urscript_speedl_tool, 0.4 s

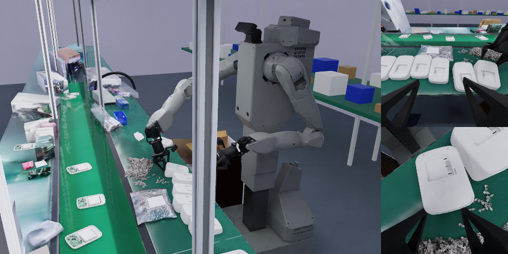R -140 845 1678, 33 94 -10, -24 -2 -97, 70. L 94 744 1503, -87 36 -33, -36 1 93, 89. Camera 883, 0 34 94, 100 0 0

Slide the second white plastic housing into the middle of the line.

speedl(in_tool([0.007, 0.001, 0.005, 0.00, 0.01, -0.05]), a=5) # right
rq_move(58) # right
speedl(in_tool([0.000, 0.000, 0.000, 0.00, 0.00, 0.00]), a=5) # left
rq_move(2) # left
